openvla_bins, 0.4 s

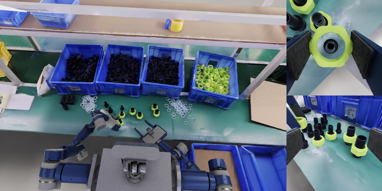R -15 211 1187, -65 -47 60, 74 -55 38, 85. L -192 199 1227, 23 32 92, 67 63 -39, 47. Camera 1246, 3 -55 -84

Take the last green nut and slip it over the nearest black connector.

128 128 128 128 128 128 255 125 131 130 128 128 128 124
